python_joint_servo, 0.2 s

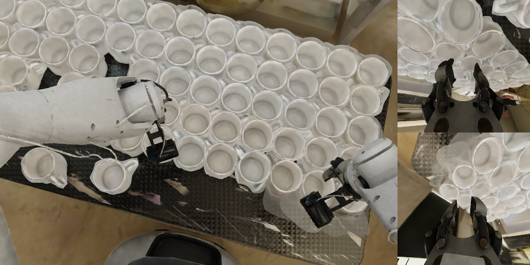R joints 62 -71 -85 -107 -66 -35 -20, 385 -284 207, 0 0 -100, 69 73 0, 30. L joints -40 -68 58 -101 67 -42 -5, 426 195 163, 14 8 -99, -57 82 -2, 43. Camera 236 8 1144, 18 5 -98, 26 -97 0
right.servo_j([1.086, -1.236, -1.481, -1.870, -1.154, -0.607, -0.348])
right.gripper.move(0.030)
left.servo_j([-0.691, -1.184, 1.007, -1.769, 1.161, -0.738, -0.083])
left.gripper.move(0.043)

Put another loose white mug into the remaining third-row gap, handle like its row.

right.gripper.move(0.031)
left.servo_j([-0.753, -1.155, 1.075, -1.851, 1.393, -0.675, 0.076])
left.gripper.move(0.044)
